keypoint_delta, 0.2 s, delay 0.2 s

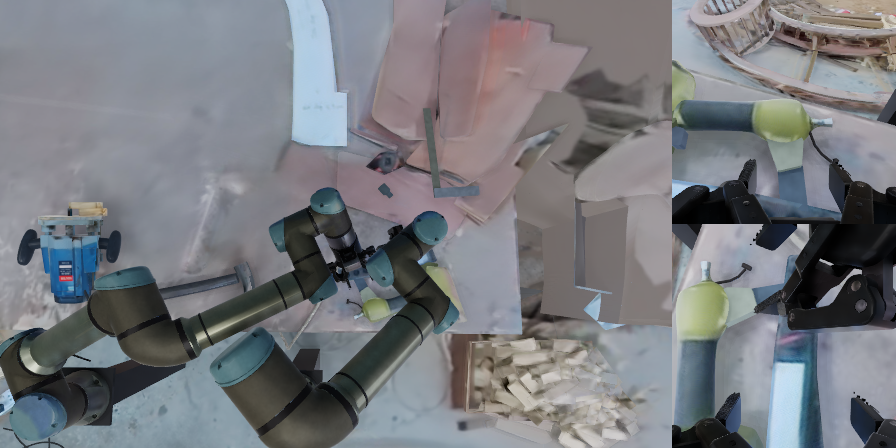R 169 1294 86, -12 98 -15, -30 11 95, 87. L 66 1306 27, 30 74 -60, -92 7 -37, 62. Camera 1397, 0 99 14, 100 0 0

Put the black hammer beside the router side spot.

R500500500501500495499501504 L459488497492526538490505502
